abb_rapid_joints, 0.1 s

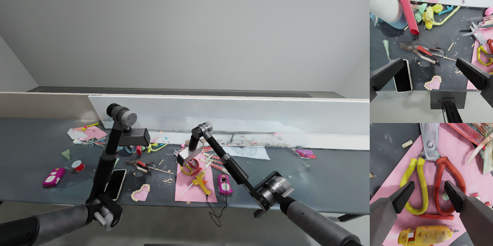R joints 144 -99 -125 -64 25 102 -3, 586 -18 31, 13 12 -98, 67 -75 0, 46. L joints -119 -104 121 -112 3 134 -31, 569 244 178, 21 0 -98, 0 -100 0, 82. Torso joints 492. Base. Camera 139 1 711, 77 0 -63, 0 -100 0
T_ROB_R: MoveAbsJ [143.6,-99.3,-124.6,-63.5,24.8,102.1,-3.1], vmax, fine, tool0;
T_ROB_R: g_MoveTo 46.2;
T_ROB_L: MoveAbsJ [-118.8,-103.6,120.5,-112.3,3.4,133.6,-30.8], vmax, fine, tool0;
T_ROB_L: g_MoveTo 82.0;
Set_torso [492.0];
Set_base [0.0,0.0,0.0];

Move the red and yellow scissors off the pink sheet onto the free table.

T_ROB_R: MoveAbsJ [143.5,-99.3,-124.7,-63.3,24.8,101.6,-3.1], vmax, fine, tool0;
T_ROB_R: g_MoveTo 44.8;
T_ROB_L: g_MoveTo 81.0;
Set_base [-0.1,0.0,0.0];
